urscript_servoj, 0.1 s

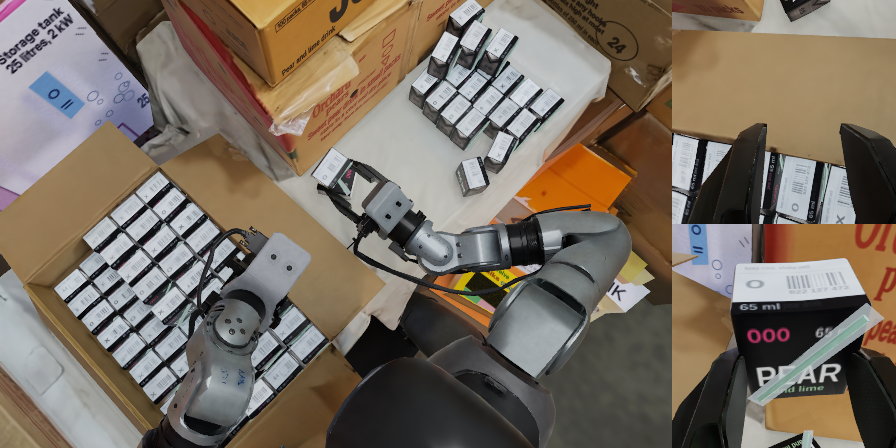R joints 1 -54 29 -35 33 -6 -44, 280 -179 152, 100 -2 -6, -1 -100 8, 40. L joints -99 46 -53 -20 -68 74 -21, 264 -29 194, 19 -55 -81, -98 -4 -20, 33. Camera 155 -19 854, 12 -15 -98, -78 -63 0
servoj([0.0196, -0.9388, 0.4980, -0.6153, 0.5728, -0.1067, -0.7597]) # right
rq_move(130) # right
servoj([-1.7282, 0.7956, -0.9281, -0.3488, -1.1897, 1.3001, -0.3630]) # left
rq_move(153) # left

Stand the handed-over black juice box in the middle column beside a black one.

servoj([-0.2555, -0.6933, 0.6991, -0.6156, 0.4204, 0.1918, -0.8908]) # right
rq_move(143) # right
servoj([-1.7862, 0.6072, -0.9028, -0.1878, -1.1931, 1.3414, -0.1879]) # left
rq_move(152) # left
